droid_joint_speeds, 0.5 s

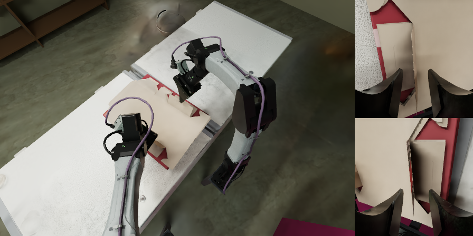R joints -23 104 88 -63 -31 -19, 348 -295 129, 35 40 -85, 5 -91 -41, 40. L joints -38 103 79 -34 -1 -48, 325 -61 105, 42 -32 -85, 7 -92 38, 39. Camera 90 18 777, 29 -31 -91, -72 -69 0

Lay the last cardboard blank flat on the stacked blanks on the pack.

[0.25, -0.26, -0.12, 0.17, 0.65, 0.10, 0.29, -0.19, 0.37, 0.75, -0.82, -0.50, 0.03, 0.28]
